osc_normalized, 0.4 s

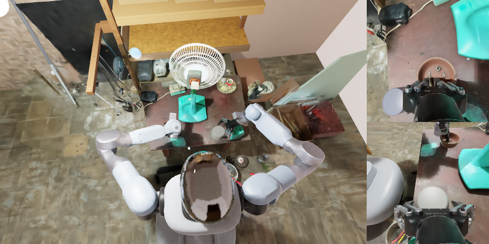R 443 -198 51, -5 57 -82, 100 9 0, 103. L 506 158 17, 39 19 -90, -9 -97 -24, 14. Camera -34 52 1243, 43 -1 -90, -5 -100 -2

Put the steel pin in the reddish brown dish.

[0.000, -0.047, 0.167, -0.001, 0.003, 0.003, -1.00, -0.027, -0.006, 0.141, -0.004, 0.000, -0.002, 0.68]
